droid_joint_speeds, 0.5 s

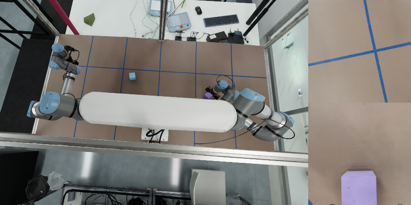R joints 44 -107 117 -65 118 99, 332 -523 94, 0 0 -100, -68 -74 0, 88. L joints -89 -91 -93 -93 -129 6, 518 836 227, 7 13 -99, -21 -97 -14, 88. Camera -155 11 1621, 24 1 -97, 6 -100 0

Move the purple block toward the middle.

[-0.02, 0.04, -0.09, 0.05, -0.01, 0.01, 0.00, 0.00, 0.00, 0.00, 0.00, 0.00, 0.00, 0.00]
